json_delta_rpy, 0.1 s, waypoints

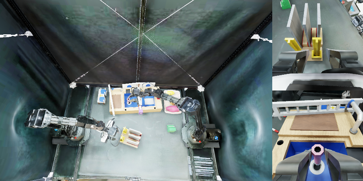R 265 66 94, -8 86 -50, 99 10 1, 22. L -38 136 146, -22 -67 -71, -95 30 1, 38. Camera -198 29 1249, 43 -2 -90, 2 -100 3

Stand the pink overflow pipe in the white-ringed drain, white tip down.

{"right": {"position": {"x": -2.1, "y": -2.0, "z": -21.3}, "rotation": {"roll": -1.7, "pitch": 0.7, "yaw": -0.3}, "grip": 0.00}, "left": {"position": {"x": -0.3, "y": -0.6, "z": 0.9}, "rotation": {"roll": -0.3, "pitch": -0.1, "yaw": 0.2}, "grip": 0.59}}
